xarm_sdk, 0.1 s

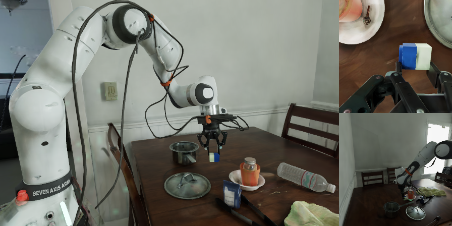R 623 -143 100, -10 -19 -98, -61 78 -9, 42. Camera -127 -606 482, 70 68 -21, 69 -72 -4
arm.set_servo_cartesian([622.7, -143.4, 99.6, -174.7, -11.1, -143.0])
arm.set_gripper_position(402)

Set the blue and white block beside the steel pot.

arm.set_servo_cartesian([642.3, -151.1, 72.4, -174.4, -10.1, -140.6])
arm.set_gripper_position(16)
